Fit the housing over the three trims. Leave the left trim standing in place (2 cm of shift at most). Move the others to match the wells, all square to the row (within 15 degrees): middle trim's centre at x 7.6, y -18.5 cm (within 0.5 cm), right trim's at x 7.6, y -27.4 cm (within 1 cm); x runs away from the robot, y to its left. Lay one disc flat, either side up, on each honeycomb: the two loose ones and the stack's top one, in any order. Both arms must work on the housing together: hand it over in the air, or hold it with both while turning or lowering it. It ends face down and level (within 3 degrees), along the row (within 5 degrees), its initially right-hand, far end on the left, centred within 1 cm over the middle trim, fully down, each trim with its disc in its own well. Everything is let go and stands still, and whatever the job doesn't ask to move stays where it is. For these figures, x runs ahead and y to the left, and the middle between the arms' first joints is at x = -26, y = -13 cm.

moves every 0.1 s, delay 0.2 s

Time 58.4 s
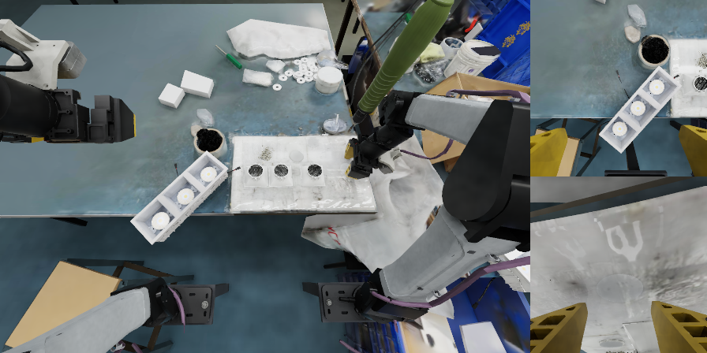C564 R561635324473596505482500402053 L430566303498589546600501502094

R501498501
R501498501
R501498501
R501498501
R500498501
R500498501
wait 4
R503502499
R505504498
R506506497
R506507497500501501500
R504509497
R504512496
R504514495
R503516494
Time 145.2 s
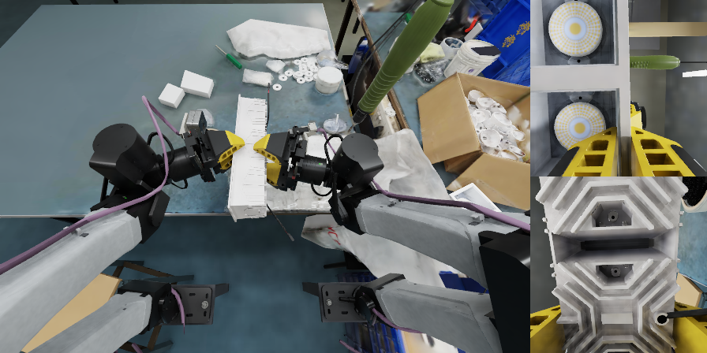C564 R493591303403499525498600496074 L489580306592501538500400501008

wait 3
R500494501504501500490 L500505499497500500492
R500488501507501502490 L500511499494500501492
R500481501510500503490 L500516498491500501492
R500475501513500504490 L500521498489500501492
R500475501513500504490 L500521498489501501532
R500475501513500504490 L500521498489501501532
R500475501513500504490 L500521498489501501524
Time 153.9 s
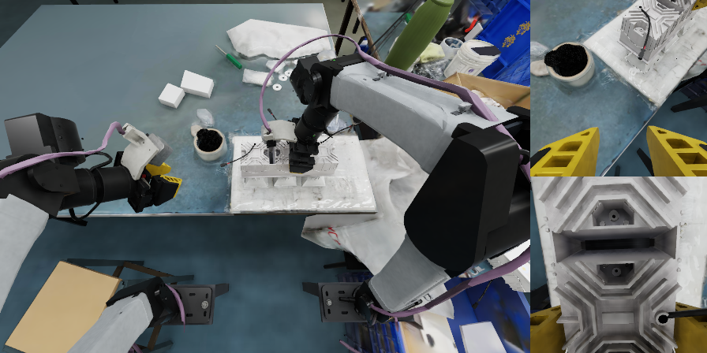C564 R517617321476597499499501600074 L449598298550572549570499429040

R494503493497503505490
R494502496498503505490
R494502496498502505490
R495503495498502504490
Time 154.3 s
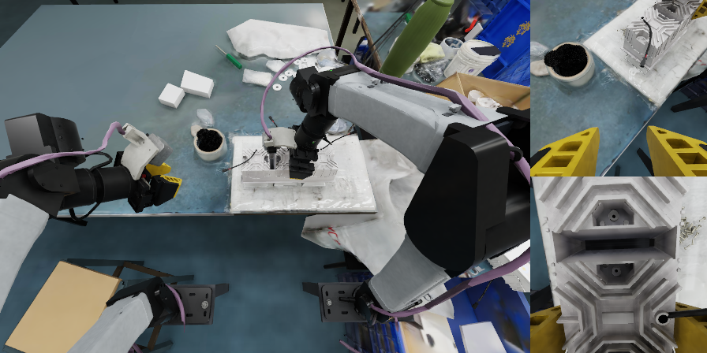C564 R518620319476597497501504600074 L449599298550572549570499429040

R495504494497502504490
R496505494497502503490
R496504494497502503490
R496503494497502503490
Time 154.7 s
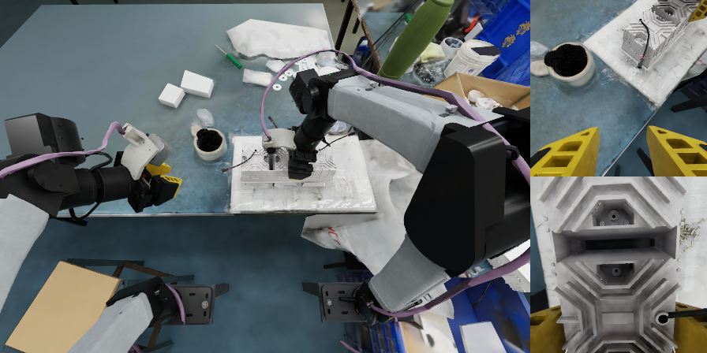C564 R517622319475597497501503600074 L449598298550572549570499429040

R496501494497502503490
R496500494497502503490
R496500494497502503490
R497500493497502503490
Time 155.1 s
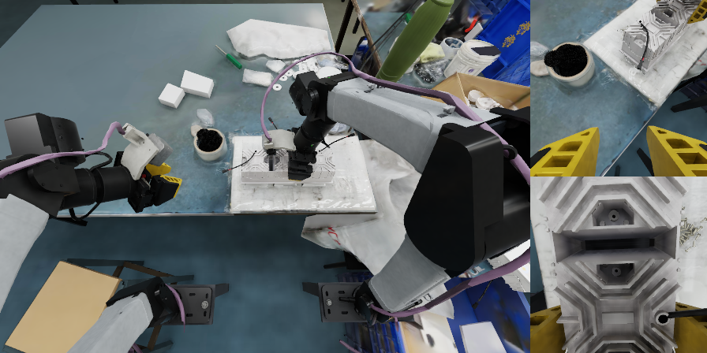C564 R517623319475597498501503600074 L449598298550572549570499429040

R497500493496502503490
R497499493496502503490
R496498493496502503490
R496498493497501503490
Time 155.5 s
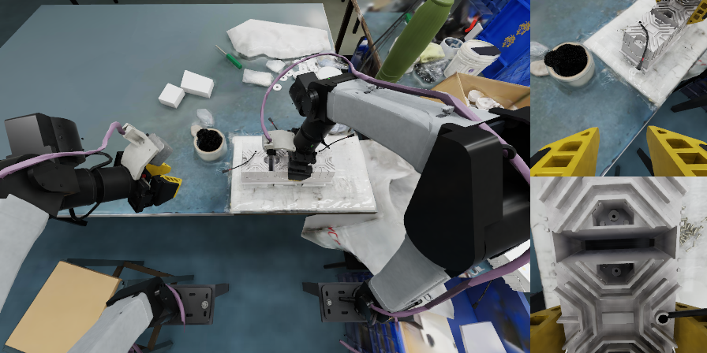C564 R517623319475597498501502600074 L449598298550572549570499429040

R494501494497501503490
R493503493496501504490
R492505493496500504490
R493505493496501504490
R494504492496501503490
R494502492496501503490
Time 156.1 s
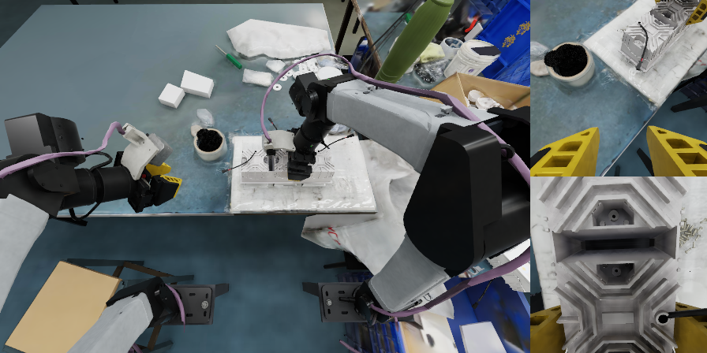C564 R517624319475597498501502600074 L449598298550572549570499429040

R494501493496501503490
R494501493496501503490
R494501493496501503490
R494500493496501503490
R494500493496501503490
R495500493497500503490
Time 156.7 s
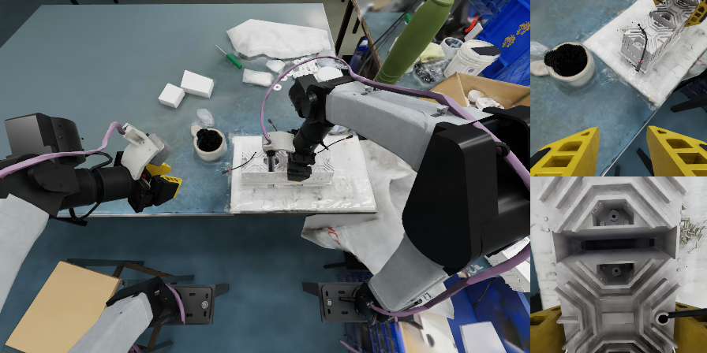C564 R517625319475597498501503600074 L449599298550572549570499429040

R495500494497500503490
R496500494497500503490
R496502493497500502490
R496505492497500502490
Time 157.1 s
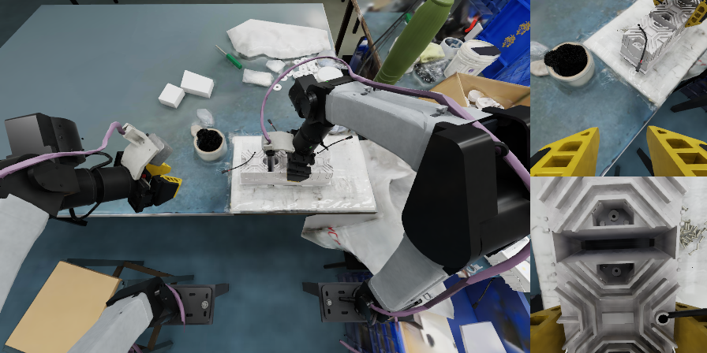C564 R517625319474596497501503600074 L449599298550572549570499429040

R496508492497501502490
R496509492497500502490
R495508494498500502490
R495507495498500502490
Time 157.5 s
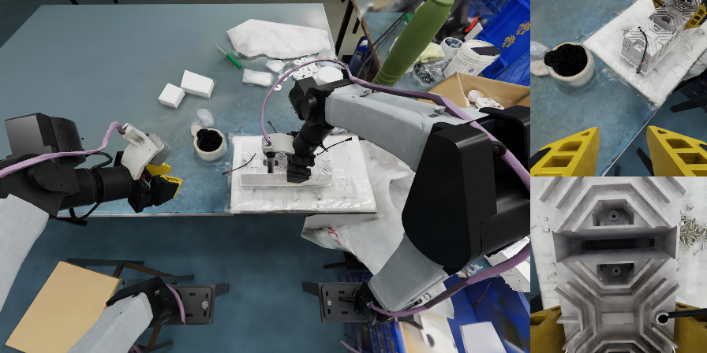C564 R517626318474596496501504600074 L449599298550572549570499429040

R495505496498500502490
R495505495498500502490
R495504495498500502490
R495504495498500502490
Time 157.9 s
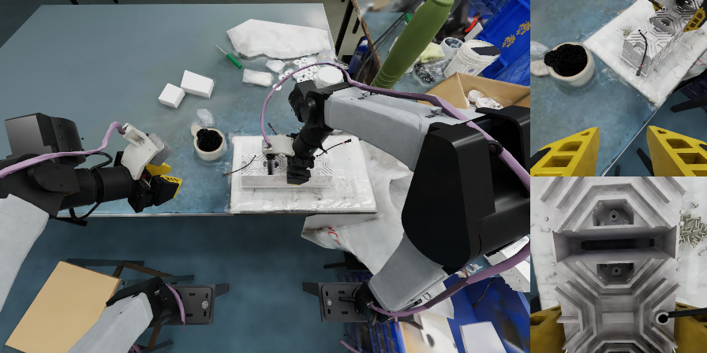C564 R517627318474596496501504600074 L449599298550572549570499429040

R495504495498500502490
R495504495498500502490
R495504495498500502490
R495503495498500502490
R495503495498500502490
R496503495498500502490
R496503495498500502490
R496503495498500502490
R496503495498500502490
R496503495498500502490
R496503495498500502490
R496503495498500502521
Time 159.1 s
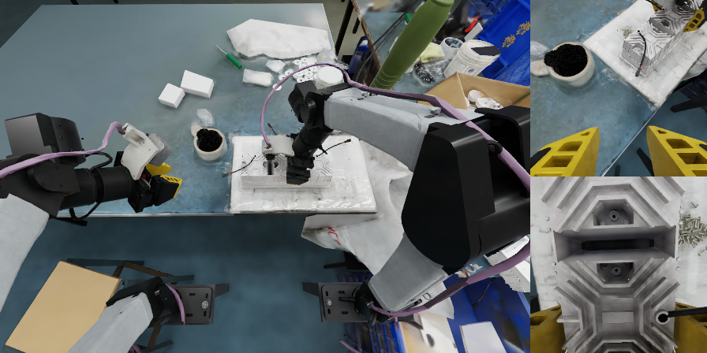C564 R517628318474596497502504600074 L449599298550572549570499429040

R496503495498500502521
R497503495498500502519
R503502496
R506501498498501497500
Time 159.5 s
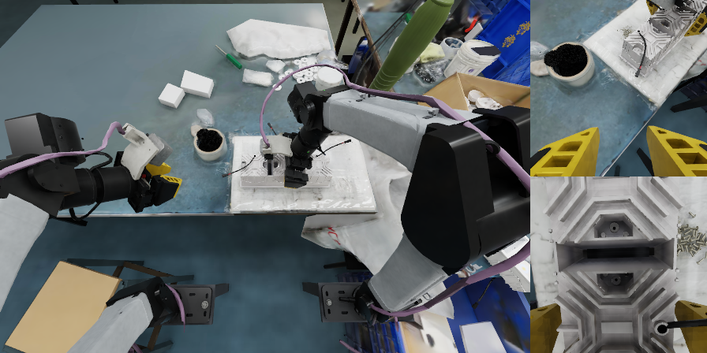C564 R514628318469595496501504600094 L449599298550572549570499429040

R508501499499501496500
R508491499499501495500
R509480499499501495500
R509467498499501495500
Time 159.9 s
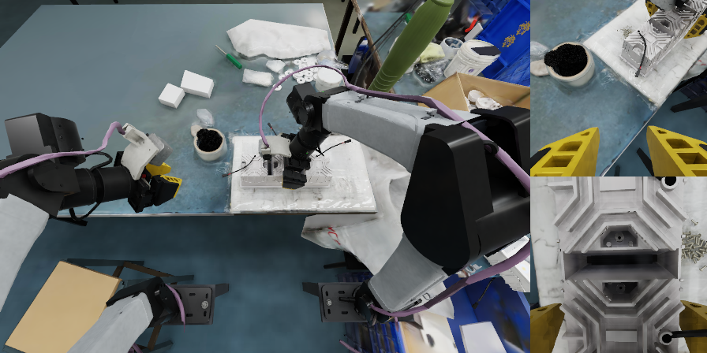C564 R513628318468595496500504600094 L449599298550572549570499429040

R508457499500501496500
R509448493500501496500
R510442486500501495500
R510447483499501495500
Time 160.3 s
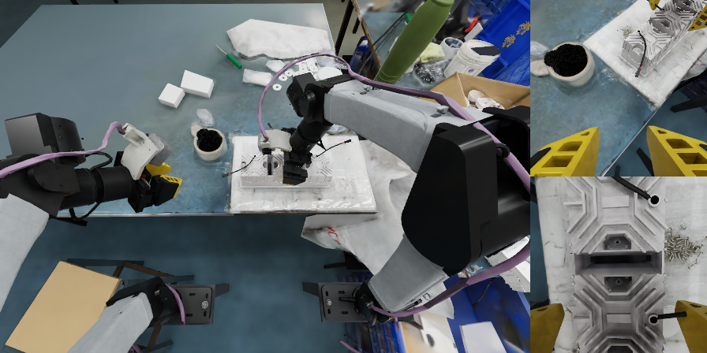C564 R513621318468595496501505600094 L449599298550572549570499429040

R511454483498501495500
R512472486497501494500
R512485489497501494500
R512491491498501495500
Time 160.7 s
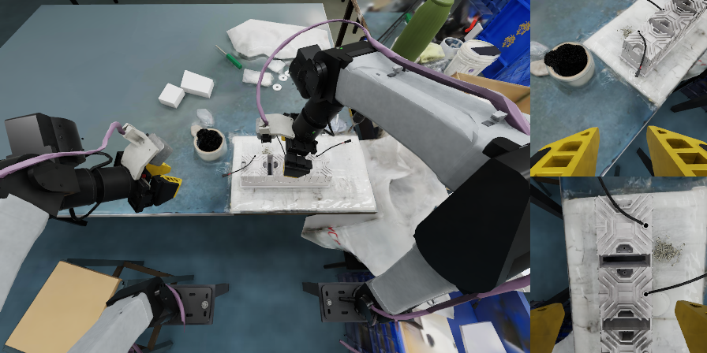C564 R512607316467594497500503600094 L449599298550572549570499429040

R511492494500501495500
R510492496501501495500
R510492497501501496500
R510492497501501496500
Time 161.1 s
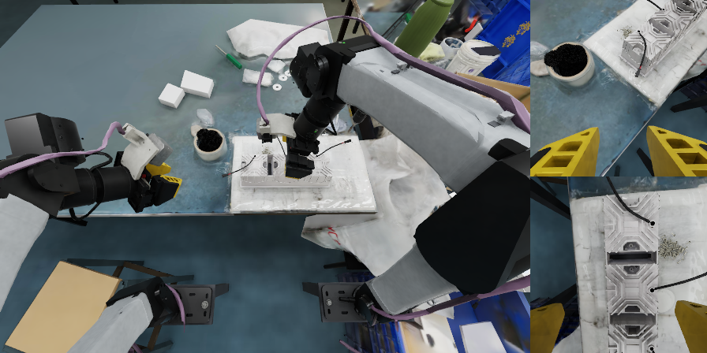C564 R513606315468595495501506600094 L449599298550572549570499429040

R510492497501501496500
R510492497501501496500
R510492497501501496500
R509492498501501496500
R509495499501501496500
R506497502501501497500
R505498503501501497500
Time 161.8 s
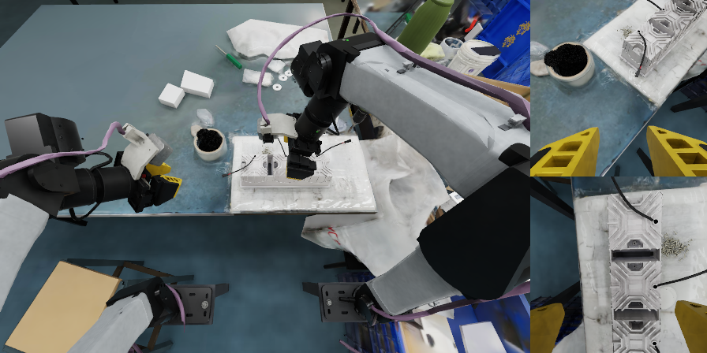C564 R514605313469595494501506600094 L449599298550572549570499429040

R504498503
R504498504
R504498504
R504498504
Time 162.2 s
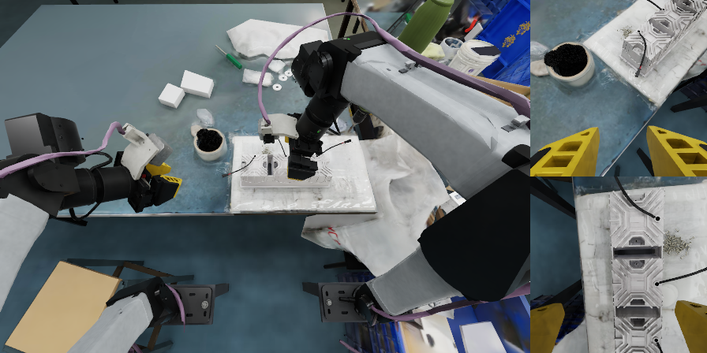C564 R514604313470595494501507600094 L449599298550572549570499429040

R504498504
R504498504
R503498504
R503498504
R503499504
R503499503
R502499503
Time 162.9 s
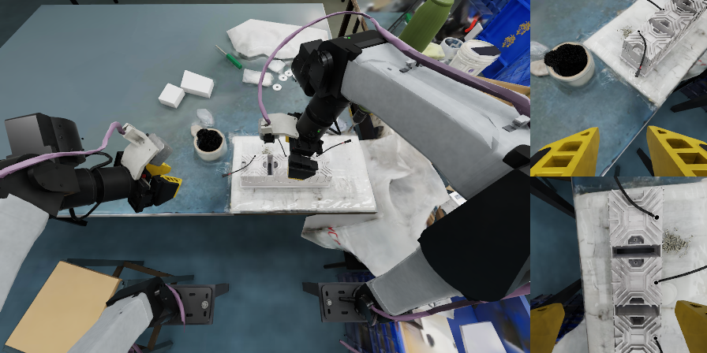C564 R515604313470595494501506600094 L449599298550572549570499429040

R502499503
R502499503
R502499503
R502500503
R502499503
R502499503
R502499503
R502500503
R502500503
R502500502
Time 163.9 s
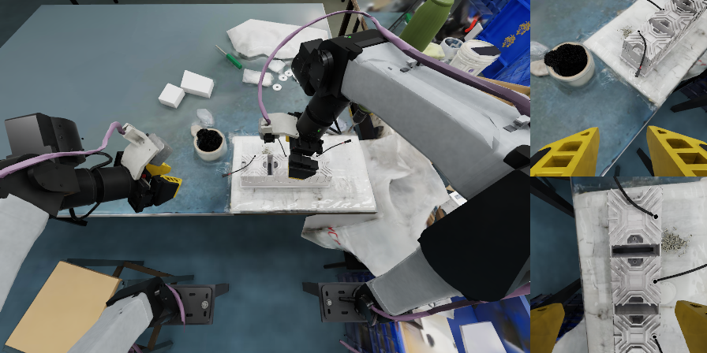C564 R515604313471595495501506600094 L449599298550572549570499429040

done
